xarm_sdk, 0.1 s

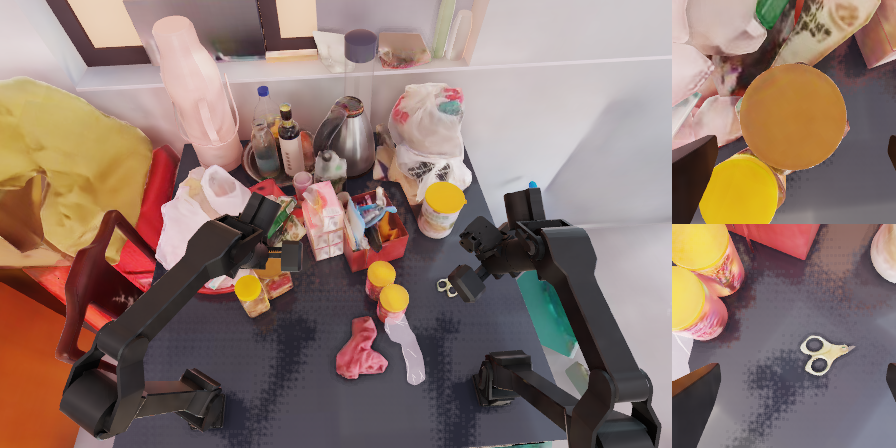R 212 -257 201, 36 28 -89, 61 -79 0, 86. L 273 171 177, 42 -5 -91, -10 -99 0, 86. Camera -125 28 877, 56 -3 -83, -7 -100 -2
right.set_servo_cartesian([211.7, -257.5, 201.1, 179.8, -27.3, 38.0])
right.set_gripper_position(850)
left.set_servo_cartesian([273.5, 171.1, 177.4, 179.8, -24.8, -5.9])
left.set_gripper_position(850)

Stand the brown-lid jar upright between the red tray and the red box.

right.set_servo_cartesian([213.5, -267.4, 204.5, 180.4, -27.4, 35.4])
right.set_gripper_position(847)
left.set_servo_cartesian([274.7, 170.8, 178.7, 179.6, -24.6, -5.7])
